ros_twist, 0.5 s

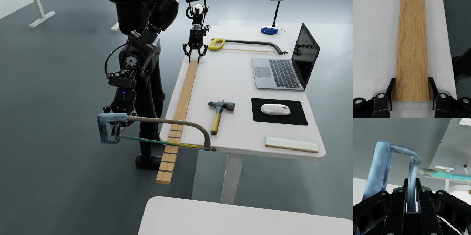R 69 -612 52, -9 -76 -64, 99 3 -17, 14. L 263 41 16, 1 -61 -79, -100 -2 1, 46. Camera 434 -1277 703, -16 76 -63, 98 19 -2

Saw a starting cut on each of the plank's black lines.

right_twist: {linear: {x: 0.220, y: 0.005, z: -0.006}, angular: {x: 0.00, y: 0.00, z: 0.00}}
right_gripper: {position: 0.000}
left_twist: {linear: {x: 0.000, y: 0.000, z: 0.000}, angular: {x: 0.00, y: 0.00, z: 0.00}}
left_gripper: {position: 0.000}
